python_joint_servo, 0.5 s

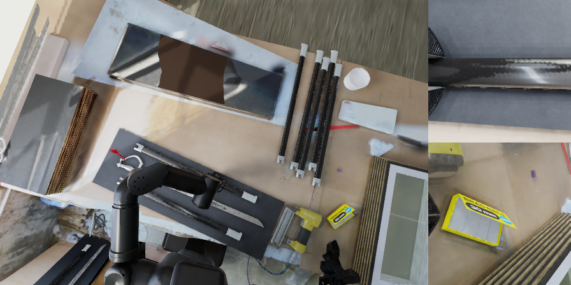R joints 45 -22 -64 -124 -43 51 19, 247 -633 98, 72 -24 -65, -32 -95 -1, 0. L joints 78 163 64 -109 -101 -63 8, 345 35 23, 0 -7 -100, 99 -10 0, 31. Camera 417 52 1190, 11 4 -99, 31 -95 0
right.servo_j([0.777, -0.377, -1.112, -2.166, -0.757, 0.897, 0.324])
right.gripper.move(0.000)
left.servo_j([1.368, 2.844, 1.116, -1.908, -1.769, -1.092, 0.142])
left.gripper.move(0.031)

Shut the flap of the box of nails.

right.servo_j([0.538, -0.588, -0.954, -1.973, -0.762, 0.964, 0.205])
left.servo_j([1.344, 2.837, 1.130, -1.922, -1.754, -1.105, 0.151])
left.gripper.move(0.046)
